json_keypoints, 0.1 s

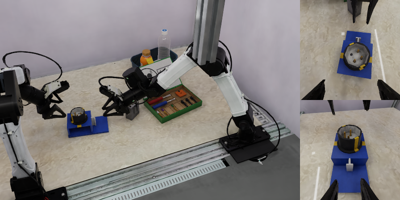R 287 84 76, 15 87 -47, 98 -17 0, 36. L 319 249 121, 2 -68 -74, -100 1 -4, 80. Camera -643 245 909, 72 -27 -64, -36 -93 -1
{"right": {"points": [268.4, -20.8, 131.8, 258.9, 88.5, 75.5, 314.5, 78.7, 75.5]}, "left": {"points": [316.6, 330.5, 209.4, 269.0, 250.2, 119.0, 368.8, 248.7, 122.9]}}

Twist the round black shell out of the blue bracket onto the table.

{"right": {"points": [268.4, -20.8, 131.8, 259.1, 88.5, 75.5, 314.3, 78.7, 75.5]}, "left": {"points": [313.1, 326.5, 209.3, 258.8, 243.8, 125.0, 358.6, 239.8, 123.9]}}
